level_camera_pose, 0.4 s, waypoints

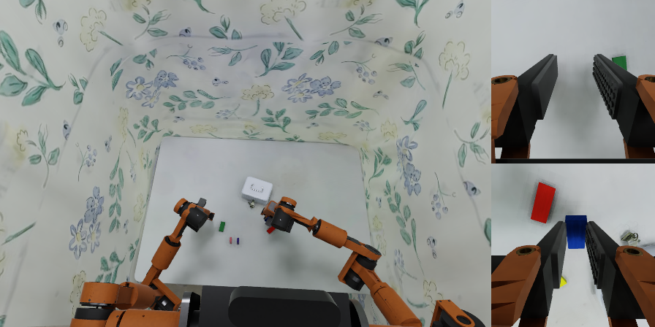R 92 1262 373, -13 98 13, -86 -18 47, 17. L -171 1244 386, 11 97 22, 93 -2 -35, 33. Camera 1327, 0 89 45, 100 0 0
R523816343487598513414482547017 L457811347511597522593498465033

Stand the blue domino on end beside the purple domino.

R514816334447584490455482588004 L457811347511597522593498464035
